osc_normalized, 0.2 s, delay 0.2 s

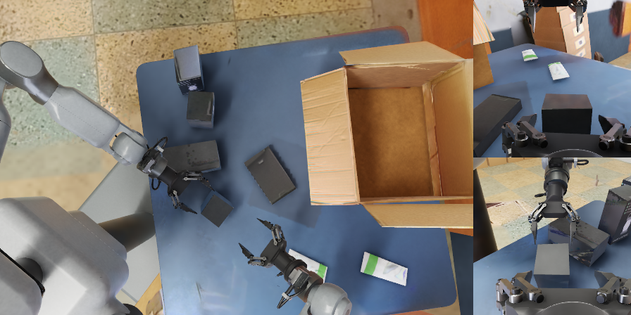R 316 -322 211, -1 80 -60, 100 6 6, 89. L 296 -164 122, 4 -92 -39, -100 -2 -6, 89. Camera 386 -208 1438, 6 4 -100, 63 -78 1

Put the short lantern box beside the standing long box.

[0.000, 0.000, 0.000, 0.000, 0.000, 0.000, -1.00, 0.007, -0.088, -0.036, 0.000, 0.000, 0.000, -0.99]
